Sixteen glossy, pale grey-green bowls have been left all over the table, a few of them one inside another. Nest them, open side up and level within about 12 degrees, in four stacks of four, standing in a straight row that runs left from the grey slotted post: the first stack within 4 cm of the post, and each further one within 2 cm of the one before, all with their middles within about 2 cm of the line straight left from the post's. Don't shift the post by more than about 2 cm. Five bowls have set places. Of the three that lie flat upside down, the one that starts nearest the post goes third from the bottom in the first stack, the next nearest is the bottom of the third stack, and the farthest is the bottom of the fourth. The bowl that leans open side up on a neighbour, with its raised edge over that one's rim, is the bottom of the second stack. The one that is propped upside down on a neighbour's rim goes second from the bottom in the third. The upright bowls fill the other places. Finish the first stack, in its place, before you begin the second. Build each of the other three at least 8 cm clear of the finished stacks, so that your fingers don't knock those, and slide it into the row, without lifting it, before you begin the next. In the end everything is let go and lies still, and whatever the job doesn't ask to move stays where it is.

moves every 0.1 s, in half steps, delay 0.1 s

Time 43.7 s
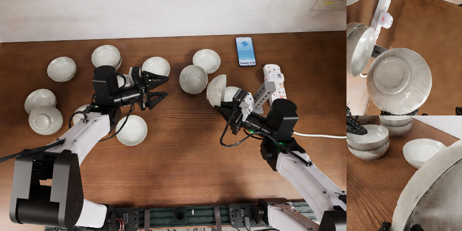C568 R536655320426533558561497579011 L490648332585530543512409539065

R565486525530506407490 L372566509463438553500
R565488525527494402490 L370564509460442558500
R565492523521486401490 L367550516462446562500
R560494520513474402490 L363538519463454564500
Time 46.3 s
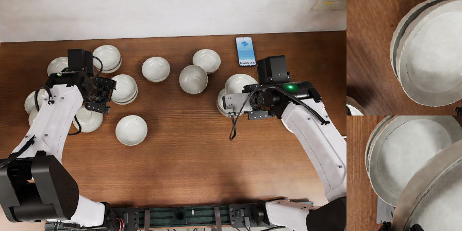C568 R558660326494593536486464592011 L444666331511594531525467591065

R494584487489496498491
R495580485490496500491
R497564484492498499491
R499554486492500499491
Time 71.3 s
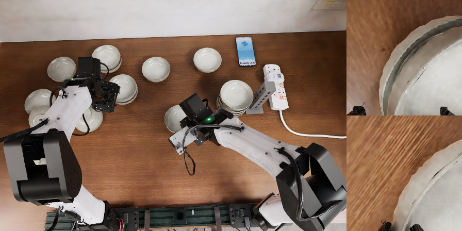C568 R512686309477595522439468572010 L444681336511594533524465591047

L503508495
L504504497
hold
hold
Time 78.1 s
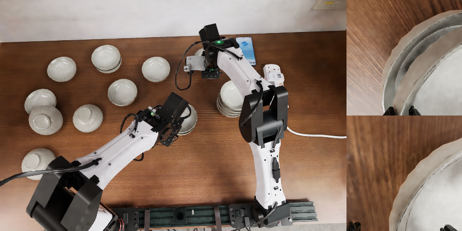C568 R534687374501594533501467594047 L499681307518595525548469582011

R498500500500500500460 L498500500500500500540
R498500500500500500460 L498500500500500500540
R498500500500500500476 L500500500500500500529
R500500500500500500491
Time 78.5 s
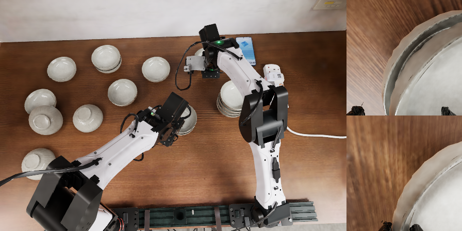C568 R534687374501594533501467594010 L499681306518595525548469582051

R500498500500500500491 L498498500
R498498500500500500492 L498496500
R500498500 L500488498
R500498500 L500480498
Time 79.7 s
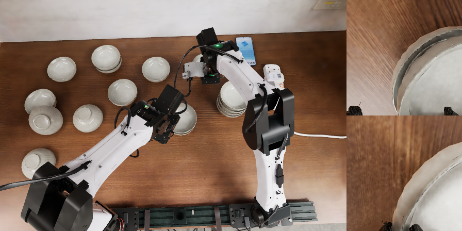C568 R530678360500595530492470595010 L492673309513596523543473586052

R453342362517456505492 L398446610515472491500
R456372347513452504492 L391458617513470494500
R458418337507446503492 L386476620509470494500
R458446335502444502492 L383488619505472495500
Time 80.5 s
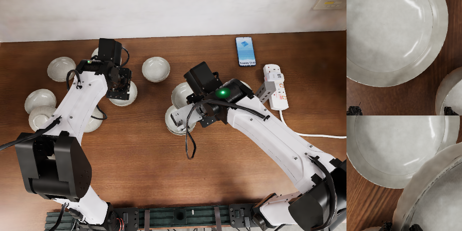C568 R517661314484596525447470580009 L451668347503594535506465593052

R485488460505480507492 L391486607508472499500
R488478480507488507492 L403486595508474499500
R493470493510494508492 L430484574508480499500
R491470496510496508492 L444486559508482499500
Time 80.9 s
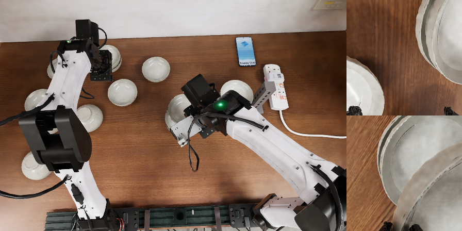C568 R515663309483596522442472576009 L435668362498593536494463593052

R493470495510496508492 L464486535506488499500
R493470495507496507492 L478488522506492499500
R493474497507498507492 L486490511504494499500
R496486499 L488490510504496499500
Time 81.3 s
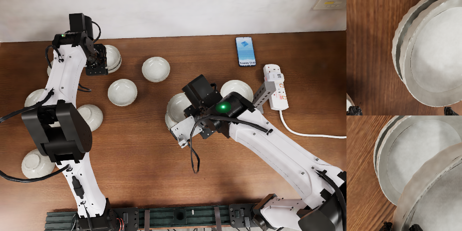C568 R515660309480595525442468575009 L432668366497593537490463592052

R498494500 L488490510504496499500
L488490510504496499500
L489492508
L492498503
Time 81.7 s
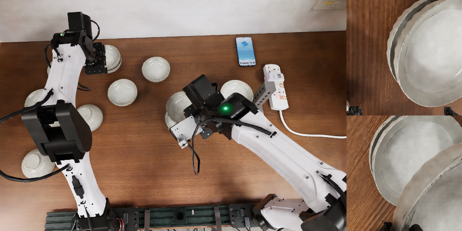C568 R514659309479594526442467574009 L431667367497592539489461591052

hold
hold
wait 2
R496516501498498498492 L499516506502500500495
R492534501496496499492 L500534510502500500495
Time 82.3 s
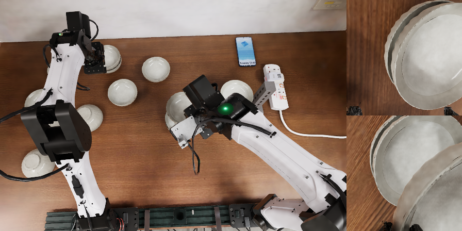C568 R514659309479594526442466574009 L431667367496592539488461591050

R490552500493494497492 L499554514
R489568498491492494492 L499576506
R493574497490494492492 L498580502493500497500
R495572497491494494492 L500576500493500497500
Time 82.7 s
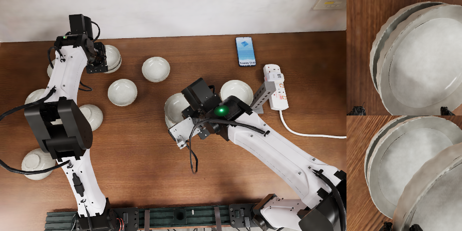C568 R512666310477594525441466573009 L430674371496591542488458590048

R499558496493496493492 L500558500
R501548496493496495492 L504546497
R501534496493498495492 L505532493
R501526496493498495492 L504524491
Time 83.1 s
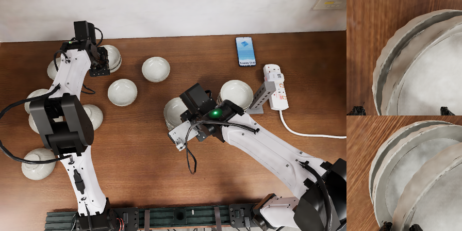C568 R512671309478594524440467573009 L429680372496591541488459590048

R502522498495498495492 L504518491
R502520498495498495492 L504518491
R502520498495498495492 L504520491
R502522498495498495492 L504520491
R502516500 L505514493
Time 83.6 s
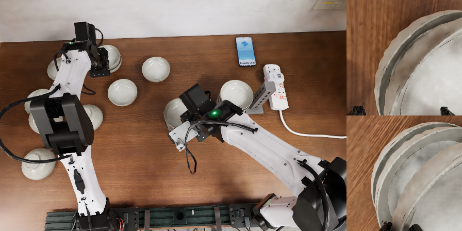C568 R512673309478595523439469573009 L430681372496591540488460591048

R500510500 L503508495
L504504499
L502502500
hold
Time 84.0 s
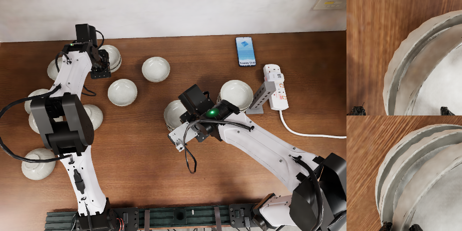C568 R512674309479595521438470573009 L430682371497592540488460591048

hold
R500498500500502500540 L500500500500500500460
R500498500500500500540 L500500500500500500460
R500498500500500500529 L500500500500500500476
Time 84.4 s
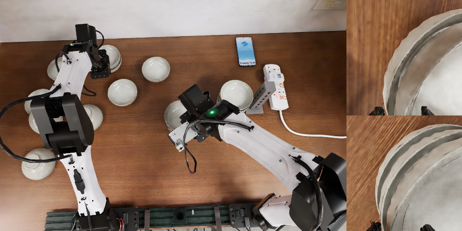C568 R512674309479595521438470573048 L430682371497592540488460591009

R500498500500502500505 L500500500500500500492
R500494500 L500500500500500500492
R500492500 L500500500500500500492
R502482500 L500494500
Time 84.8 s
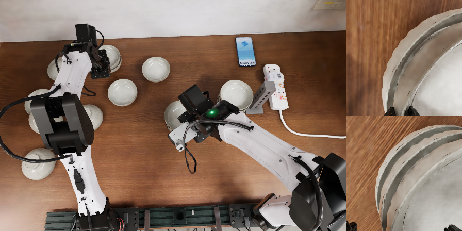C568 R512674309479596521438470573052 L430682371497592540488460591009

R502474500 L500490500
R502456500 L499472504
R500442502 L499456506
R504434487505498505500 L500426512
R509430472507494507500 L500400520509502503492
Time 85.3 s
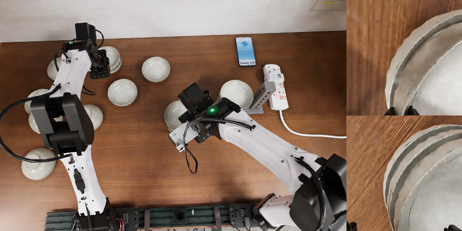C568 R513671307482597518437474573052 L430680369498594535488465593009

R518436442507490507500 L510376512513508502492
R524452418507486507500 L520366500514514501492
R534480398503484504500 L543368470513522502492
R538500394500484500500 L564356450517530503492
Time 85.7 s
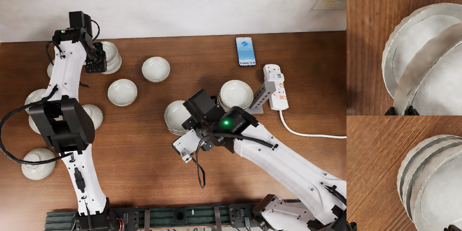C568 R516663296477595521434468568052 L431671367499595532490468594009

R533506413498486498500 L588350423519536503492
R528508430498490498500 L612358400518542501492
R520506462 L628388389514544501492
R514504477 L630416385512542500492
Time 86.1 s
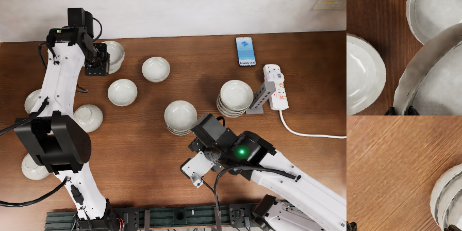C568 R520663284475595519428469562052 L445655352505594534506466594009

R510502490 L630438387512542500492
R510502490 L628450385512540500492
R511502492 L628458387512538500492
R511502492 L628464387510538500492
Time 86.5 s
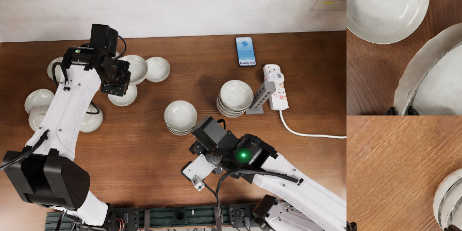C568 R520664283475595519428469562052 L466652333512594532525466591009

R509502494 L625478394510536500492
R506500497 L622488397510532498492
R504500497 L606496412510526498492
L590496425508520501492
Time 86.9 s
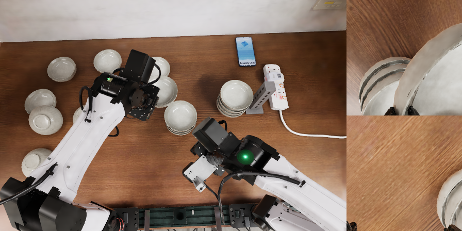C568 R521664283476595518428470563052 L487655315519594528544467583009

L566492447510512500492
L548488463510508500492
L523478482512502498492
L509470492512500498492
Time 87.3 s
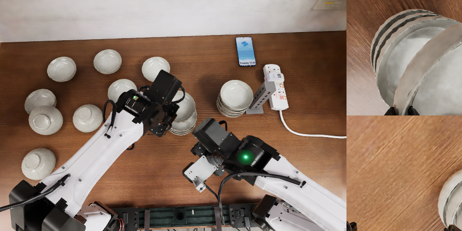C568 R521664282476595519429470563052 L497658307520595525551469580009

L504468497514500498492
L504466499514500498492
L504466497511502496492
L504466497511502496492
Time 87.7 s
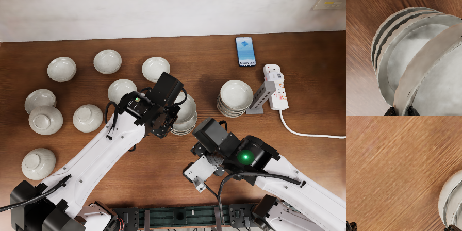C568 R521664282476595519429470563052 L496658307519595526550468580009

L504472499509502496492
L504484499506500499492
L502494502
hold
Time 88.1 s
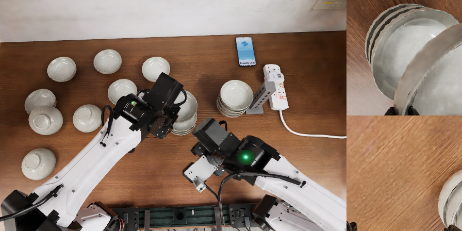C568 R521664282476595519429470563052 L497655307521593530550464579009

hold
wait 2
L504514501
L508532501
L509552496498498502492
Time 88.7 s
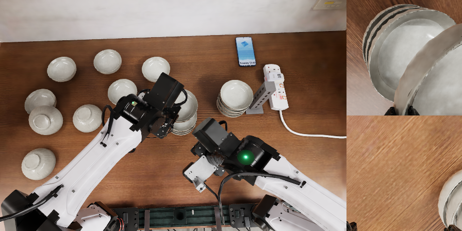C568 R521664282476595519429470563052 L498655308522592532549461578009

L506570487495498505492
L502572489495496505492
L498572490493496507492
L496562491493498507492
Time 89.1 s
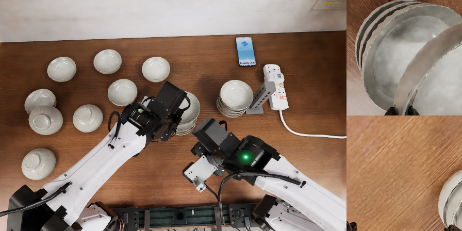C568 R521664282476595519429470563052 L500662308522591534548460578009

L494556491493498507492
L494542491493500505492
L495534493493500505492
L497528492493500505492
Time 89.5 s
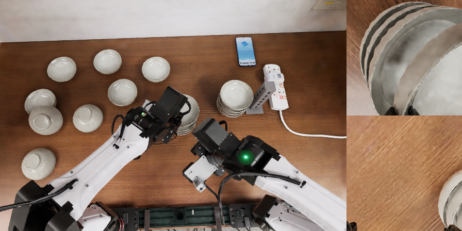C568 R521664282476595519429470563052 L500666307521592534548460578009

L495528493493500505492
L495528493493500505492
L495528493493500505492
L497524494493500505492
L497514496
